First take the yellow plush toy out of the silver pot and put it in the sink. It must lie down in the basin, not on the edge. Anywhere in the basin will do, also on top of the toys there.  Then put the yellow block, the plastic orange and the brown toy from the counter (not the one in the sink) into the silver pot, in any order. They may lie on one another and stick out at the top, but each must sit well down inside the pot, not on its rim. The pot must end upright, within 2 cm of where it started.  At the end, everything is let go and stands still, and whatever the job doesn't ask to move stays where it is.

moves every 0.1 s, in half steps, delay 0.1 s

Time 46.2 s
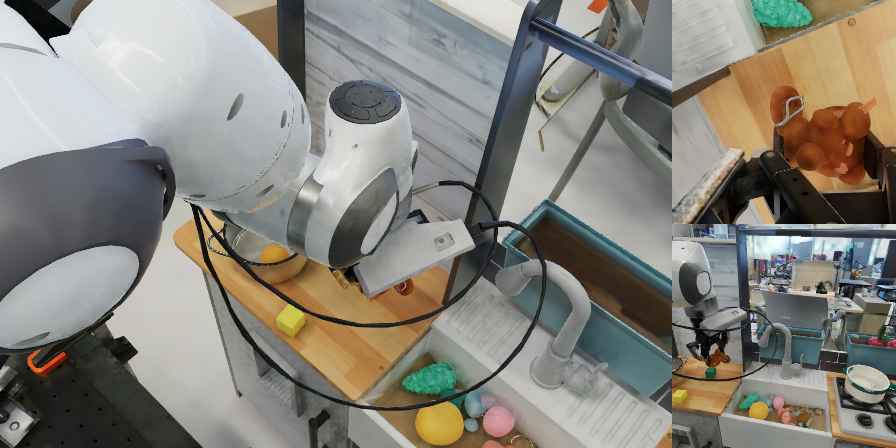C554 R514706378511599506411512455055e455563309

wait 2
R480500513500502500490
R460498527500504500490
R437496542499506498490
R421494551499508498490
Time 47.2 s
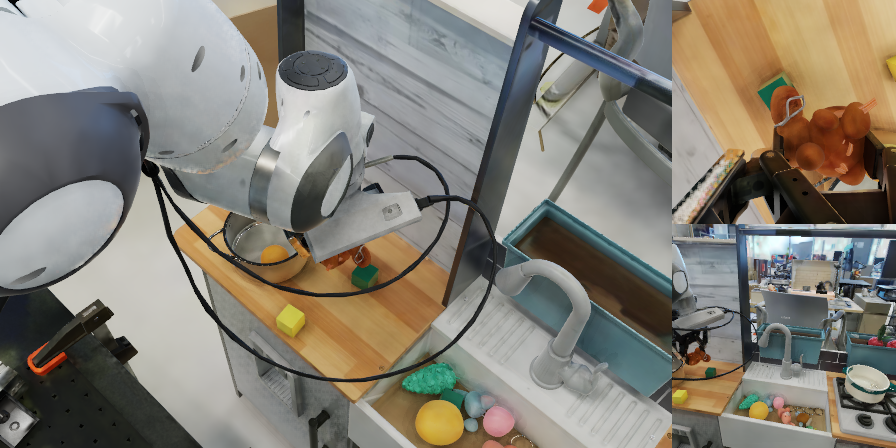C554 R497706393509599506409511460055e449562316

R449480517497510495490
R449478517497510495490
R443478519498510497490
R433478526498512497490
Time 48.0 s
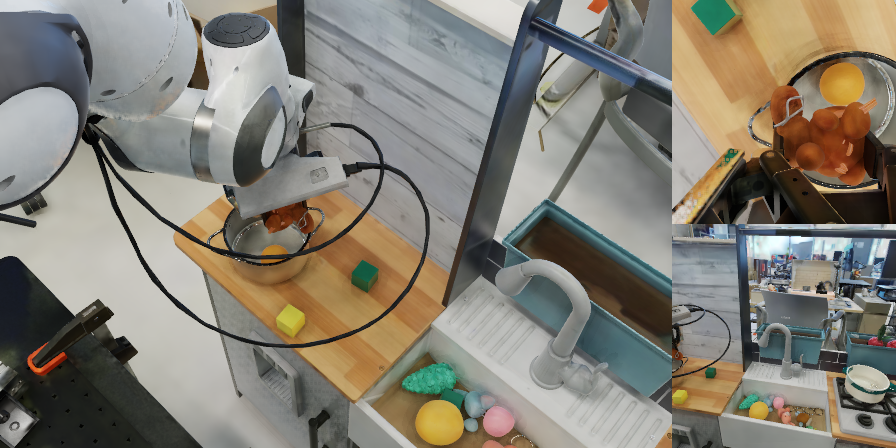C554 R478706406510599506406511467055e439562325

R465526512495508496490
R482542502495506496490
R498550497495504496490
R508550497497504495490
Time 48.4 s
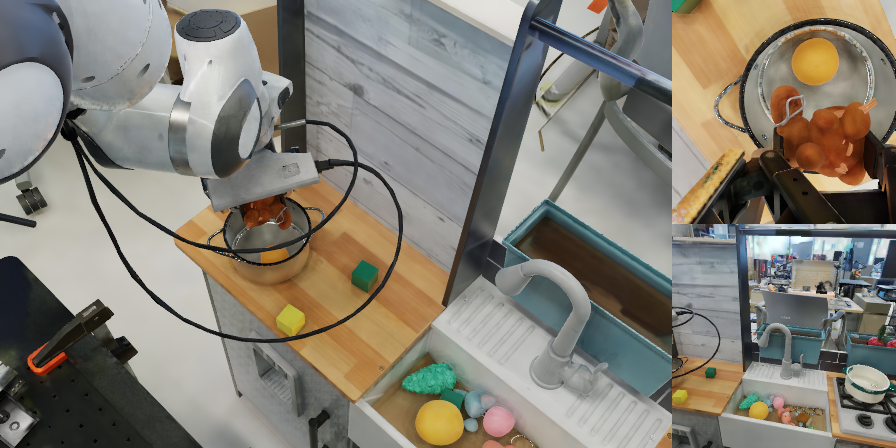C554 R472710408510599504405510470055e436564328

R512544499
R511536502
R511528505
R509522503
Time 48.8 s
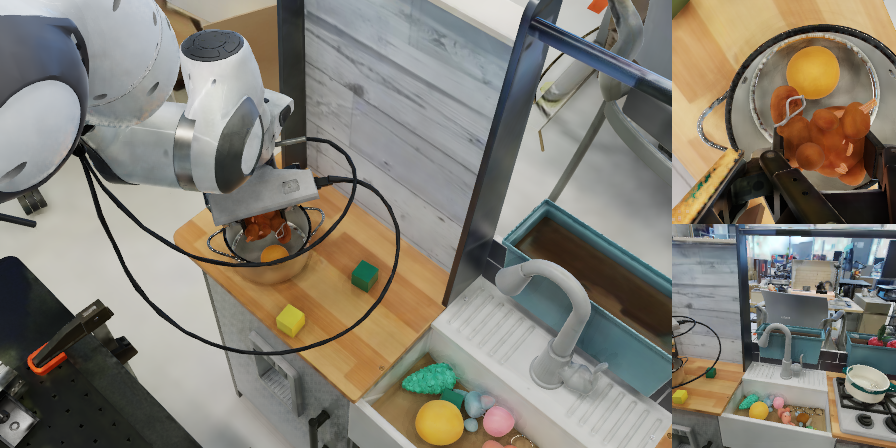C554 R472716407509600503405510470055e437569330

R509520503
R508520502
R508520502
R508516502
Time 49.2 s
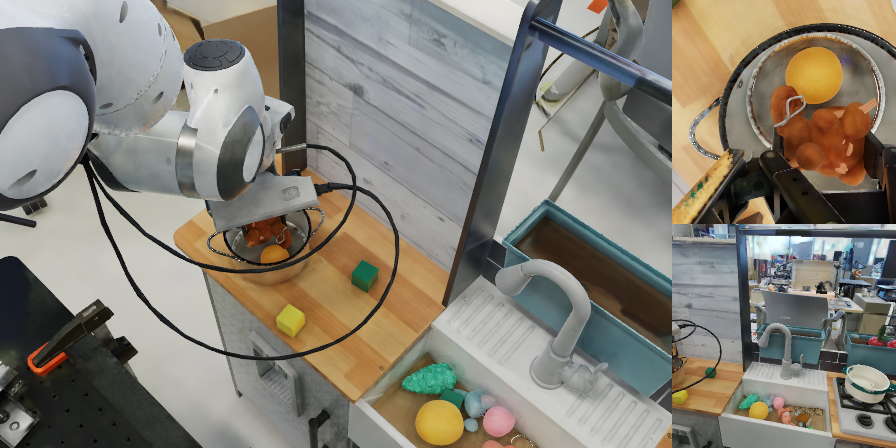C554 R472719407509600503405510471055e437571331

R508510502
R508504502
R508500502
R508498502
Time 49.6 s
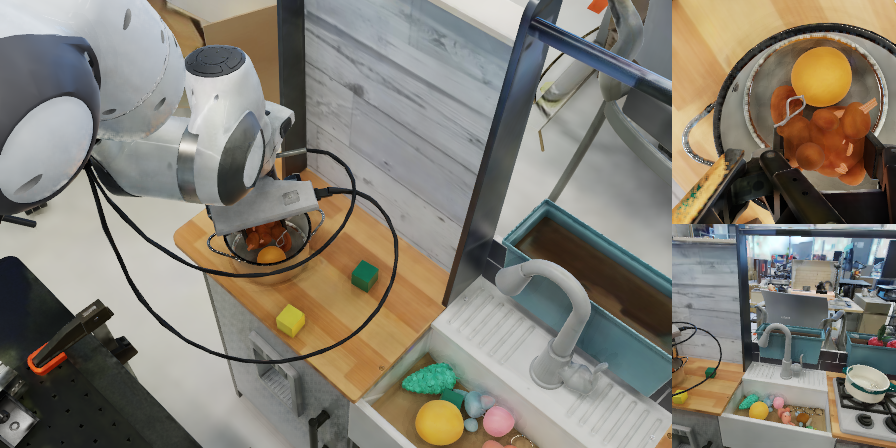C554 R472720407510599503405510471055e437572331

R507498500499500496515
R504498499501500497515
R503500498501500497515
R503500498500498500509
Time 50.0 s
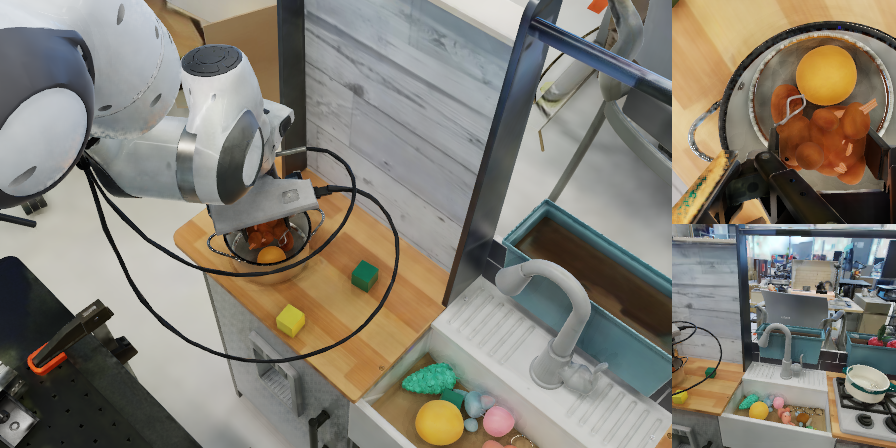C554 R473720407512599504405512471070e436572332

hold
hold
hold
hold
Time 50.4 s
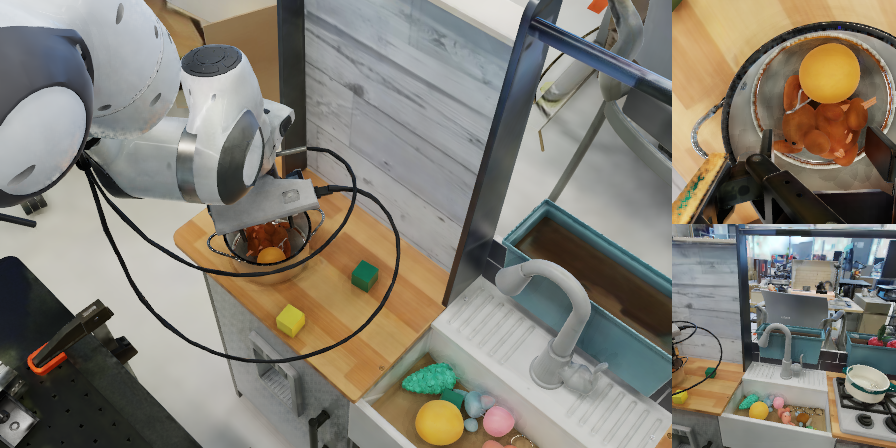C554 R473720407512599504405513471069e436572332

hold
hold
hold
hold
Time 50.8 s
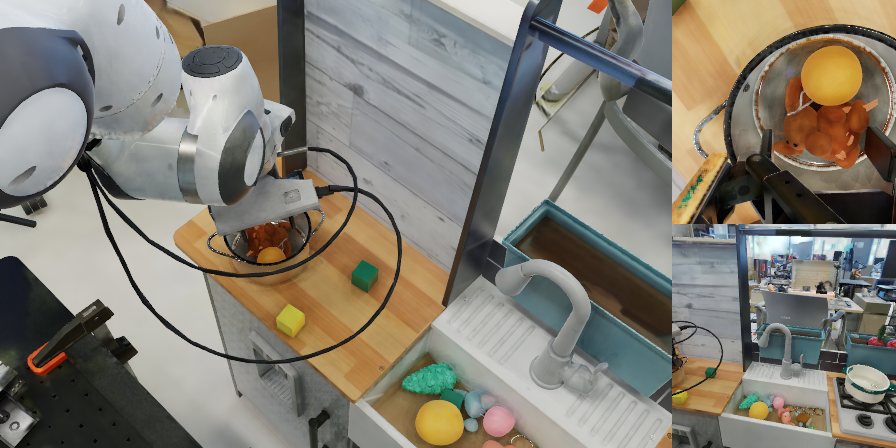C554 R473720407512599503405513471069e436572332

R496500501
R496500501
hold
hold
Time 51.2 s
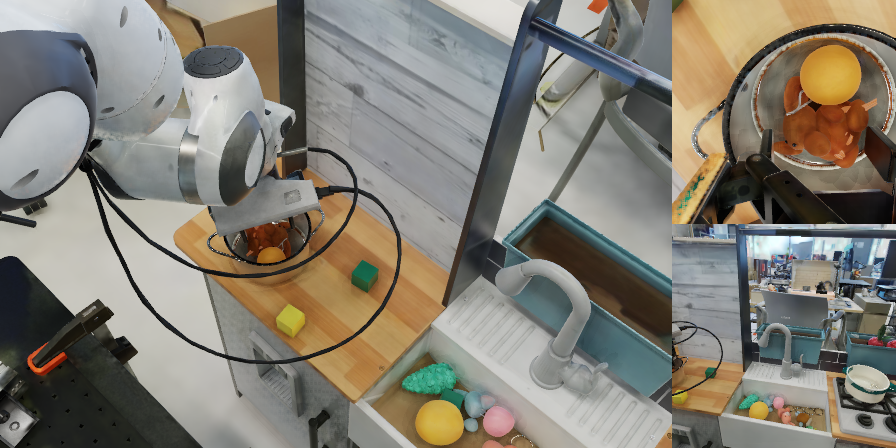C554 R473720407512599504405512471069e436572332

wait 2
R499480491
R498462482
R497436478500502500500
R497414473
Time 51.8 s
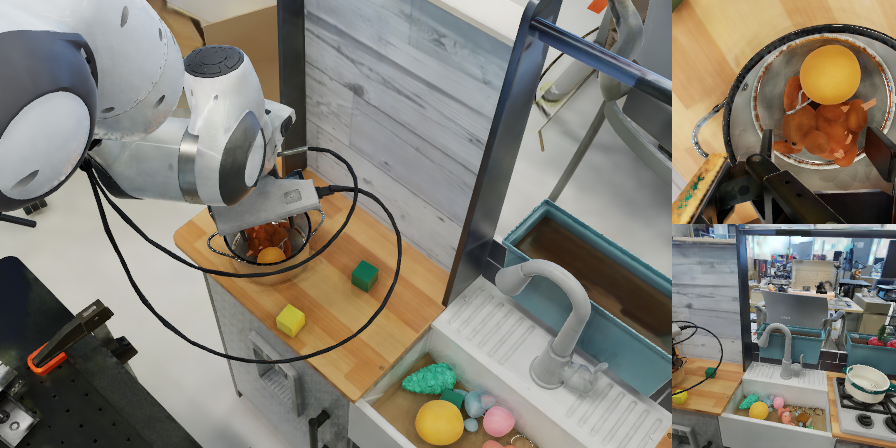C554 R473719407511599504405512470069e436570331

R497404471498518501500
R497402466498530504500
R498418453497544507494
R497434442499552510494
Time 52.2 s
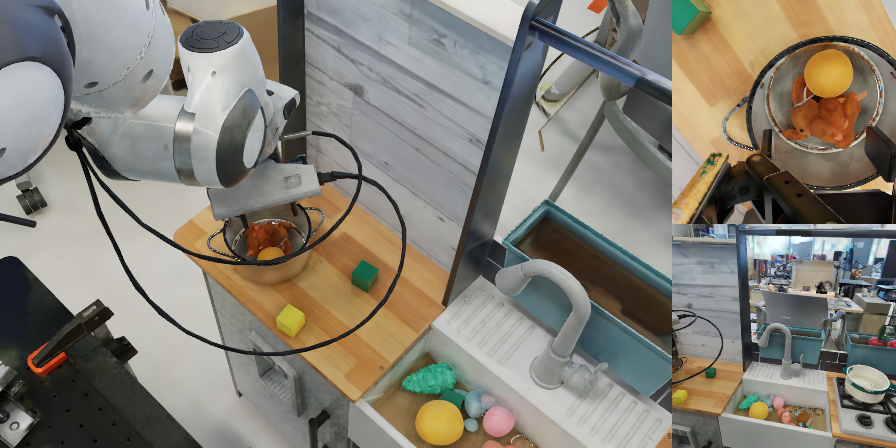C554 R475707405512599503403512479068e436562327

R501462422499558510492
R506482409499560510500
R511498398499560510493
R518506397501558509500
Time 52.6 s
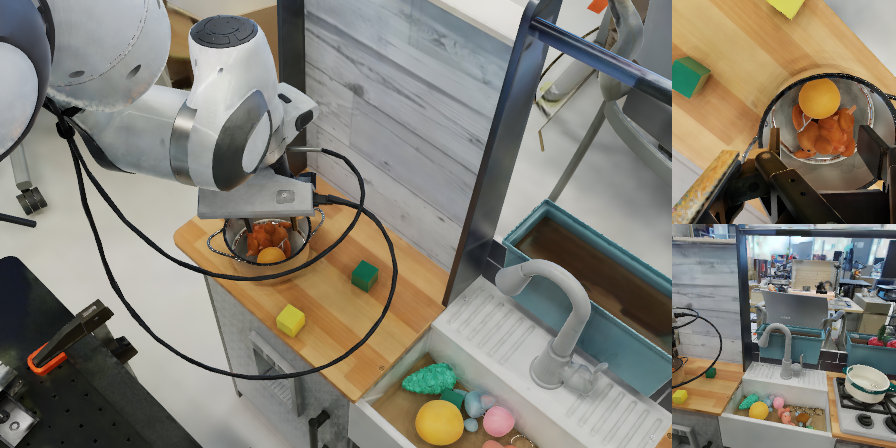C554 R477705394507600500400507505059e437556323

R513500426503544505500
R512500432503542505500
R511498437502542503500
R510496443504540502500
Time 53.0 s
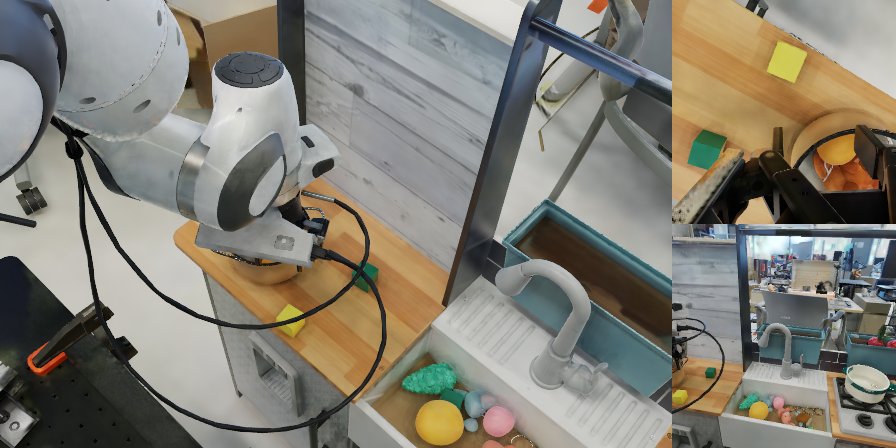C554 R480708383503600498403503525056e440555320

R510500450504540502495
R508502458504536502495
R507502464503534501500
R507502471503530501500
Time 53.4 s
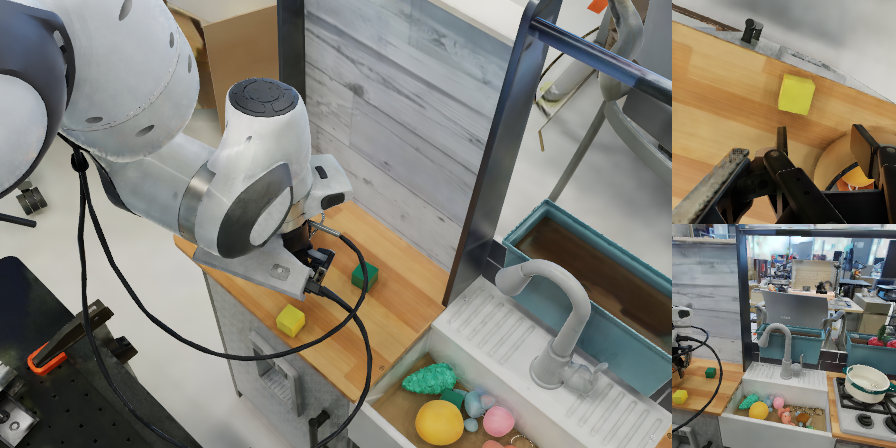C554 R481710376501600498408501539051e441555318

R506502477503526501500
R506504484504524499500
R506508487503522498500
R503512491503522498500
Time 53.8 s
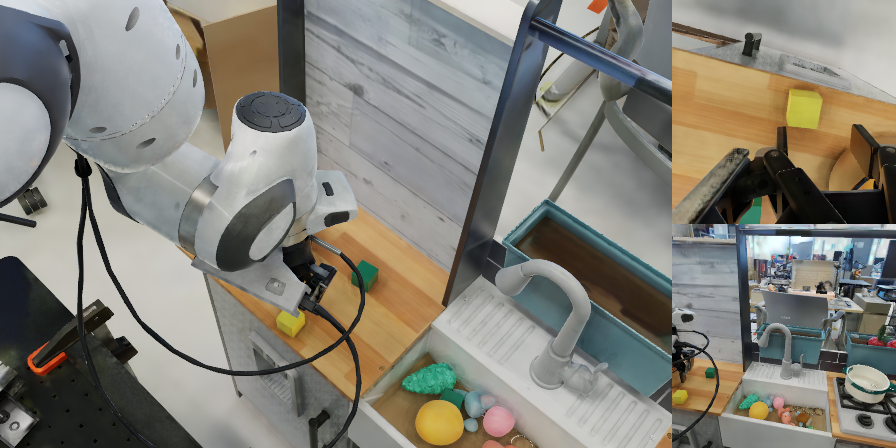C554 R482711373500600499411500546051e442555318

R504516492502520499500
R504512495502516499500
R506508498503514498500
R508504502503512498500
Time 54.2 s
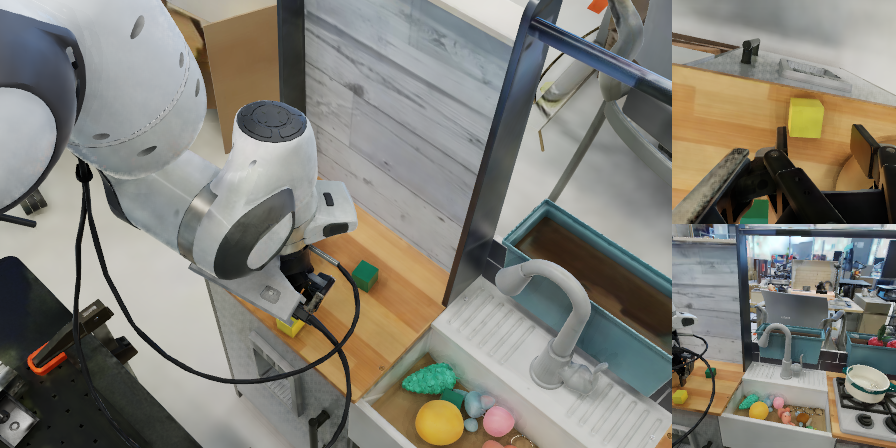C554 R481713372499600498414500550051e443556318

R508502502503510498500
R508500502503510498500
R508500502503510498500
R507500500501508497500
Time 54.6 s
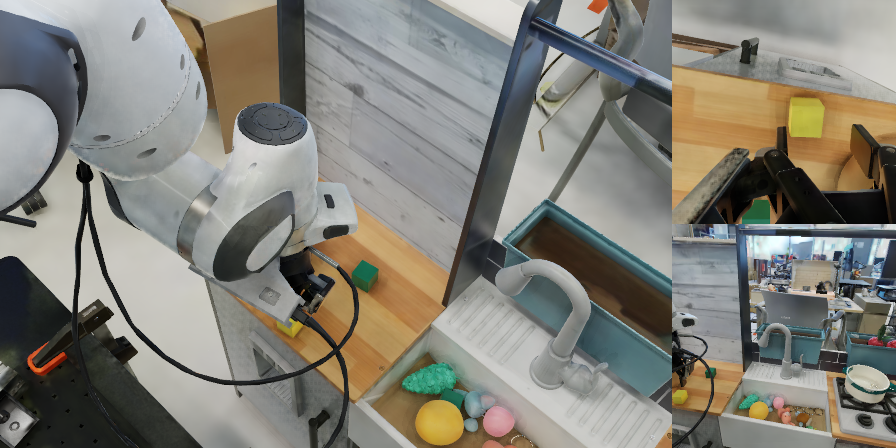C554 R482713372499600500415499552051e443556318

R503502498
hold
hold
hold
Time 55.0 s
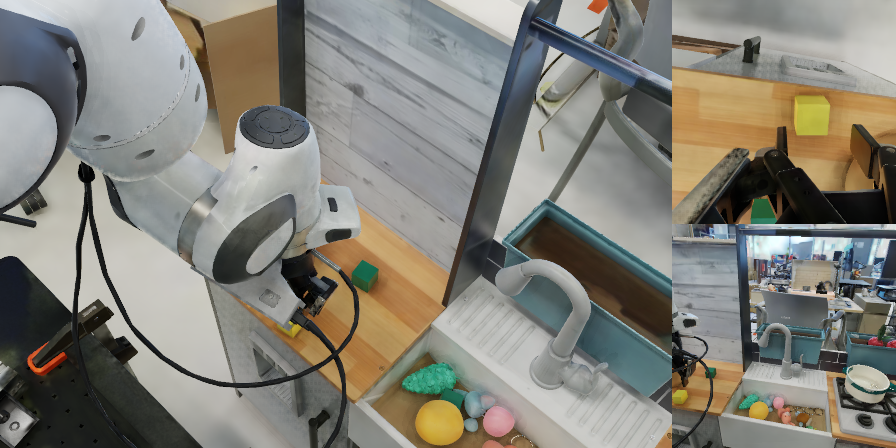C554 R482713372500600500416500555051e442556318

hold
hold
hold
hold
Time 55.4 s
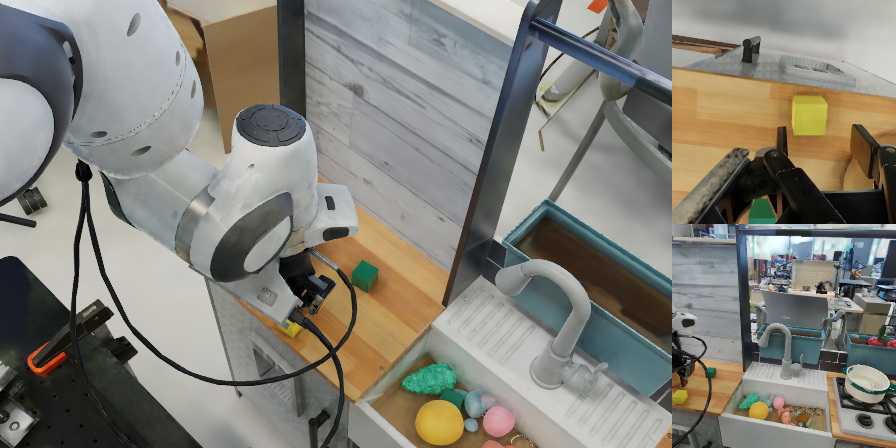C554 R482713372500600499416501554051e442556319

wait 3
R503516505501506502500
R506534508501514502500
R507556510500514500500
R508570512502510499500
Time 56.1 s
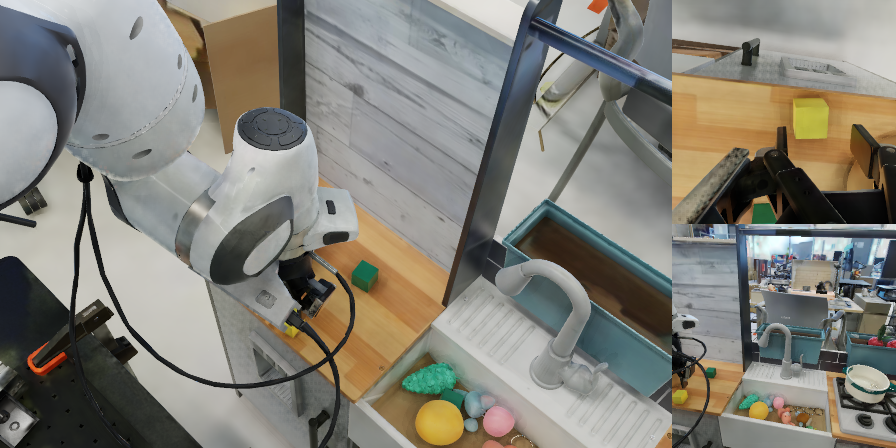C554 R482716372500600499419500558051e443558320

R507570510
R504564507
R506542508
R507524510
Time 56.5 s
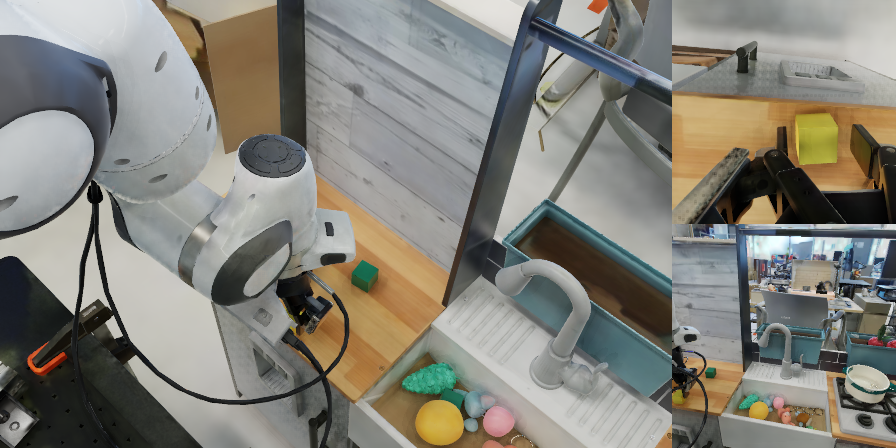C554 R481725371500600500420500560051e444564322

R509510513
R509502513
R508502512
R506502508
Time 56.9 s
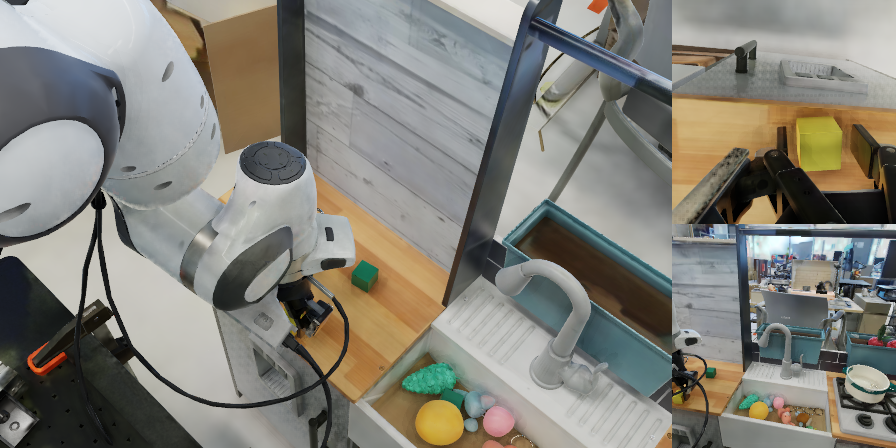C554 R482725372500600500420500560051e445566323

R503504505498500501460
R502504503498500501460
R502504499498500501460
R501502497498500501462
